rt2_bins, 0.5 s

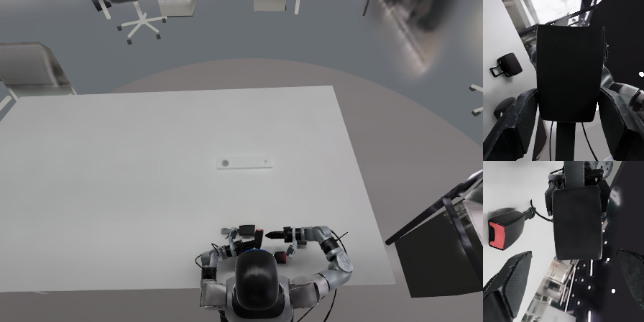R 239 -62 136, 5 97 -24, -29 24 93, 75. L 212 -11 119, 20 -96 21, -39 12 91, 49. Camera -91 28 1240, 53 2 -85, -1 -100 -3

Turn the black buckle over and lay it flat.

0 131 106 138 82 182 101 19 134 142 122 213 74 113 167
